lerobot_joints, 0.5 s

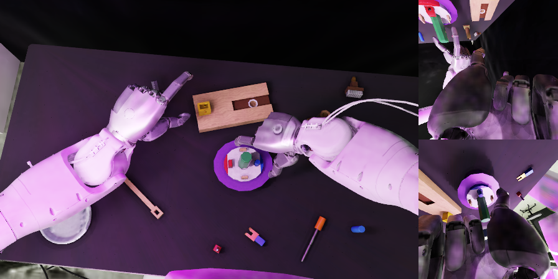R joints 121 -14 -68 88 -70 -24 20, 435 -51 107, -10 9 -99, -63 -77 0, 92, tips -62 -44 199, -61 -155 198, -24 -78 97, -4 -79 90, 16 -86 80. L joints 76 -62 -9 101 -113 -43 -15, 518 138 226, 61 -54 -58, 69 -1 73, 79, tips -55 57 197, -55 150 197, -24 82 99, -5 83 92, 16 87 82. Camera 238 50 953, 26 3 -97, 11 -99 0
{"right_j1.pos": 121.1, "right_j2.pos": -14.3, "right_j3.pos": -67.9, "right_j4.pos": 88.1, "right_j5.pos": -70.2, "right_j6.pos": -23.7, "right_j7.pos": 19.6, "right_grip.pos": 97, "right_thumb_x.pos": -62.3, "right_thumb_y.pos": -43.8, "right_thumb_z.pos": 198.8, "right_index_x.pos": -60.8, "right_index_y.pos": -155.5, "right_index_z.pos": 198.2, "right_middle_x.pos": -24.5, "right_middle_y.pos": -78.1, "right_middle_z.pos": 96.7, "right_ring_x.pos": -3.5, "right_ring_y.pos": -79.3, "right_ring_z.pos": 90.3, "right_little_x.pos": 15.7, "right_little_y.pos": -86.0, "right_little_z.pos": 80.0, "left_j1.pos": 75.7, "left_j2.pos": -62.2, "left_j3.pos": -8.5, "left_j4.pos": 100.6, "left_j5.pos": -113.4, "left_j6.pos": -42.8, "left_j7.pos": -14.7, "left_grip.pos": 81, "left_thumb_x.pos": -54.6, "left_thumb_y.pos": 57.1, "left_thumb_z.pos": 197.3, "left_index_x.pos": -55.0, "left_index_y.pos": 150.4, "left_index_z.pos": 196.8, "left_middle_x.pos": -24.4, "left_middle_y.pos": 81.6, "left_middle_z.pos": 99.0, "left_ring_x.pos": -4.6, "left_ring_y.pos": 82.8, "left_ring_z.pos": 92.3, "left_little_x.pos": 15.7, "left_little_y.pos": 87.2, "left_little_z.pos": 81.8}

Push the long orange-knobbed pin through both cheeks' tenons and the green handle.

{"right_j1.pos": 128.7, "right_j2.pos": -22.8, "right_j3.pos": -82.6, "right_j4.pos": 94.7, "right_j5.pos": -92.9, "right_j6.pos": -36.9, "right_j7.pos": 18.6, "right_grip.pos": 100, "right_thumb_x.pos": -62.3, "right_thumb_y.pos": -43.9, "right_thumb_z.pos": 198.9, "right_index_x.pos": -60.8, "right_index_y.pos": -155.5, "right_index_z.pos": 198.2, "right_middle_x.pos": -24.5, "right_middle_y.pos": -78.1, "right_middle_z.pos": 96.7, "right_ring_x.pos": -3.5, "right_ring_y.pos": -79.3, "right_ring_z.pos": 90.3, "right_little_x.pos": 15.6, "right_little_y.pos": -86.0, "right_little_z.pos": 80.0, "left_j1.pos": 75.7, "left_j2.pos": -62.2, "left_j3.pos": -8.5, "left_j4.pos": 100.6, "left_j5.pos": -113.4, "left_j6.pos": -42.8, "left_j7.pos": -14.7, "left_grip.pos": 83, "left_thumb_x.pos": -54.6, "left_thumb_y.pos": 57.4, "left_thumb_z.pos": 197.4, "left_index_x.pos": -54.6, "left_index_y.pos": 149.5, "left_index_z.pos": 196.9, "left_middle_x.pos": -24.4, "left_middle_y.pos": 81.7, "left_middle_z.pos": 98.9, "left_ring_x.pos": -4.7, "left_ring_y.pos": 82.8, "left_ring_z.pos": 92.3, "left_little_x.pos": 15.7, "left_little_y.pos": 87.2, "left_little_z.pos": 81.8}
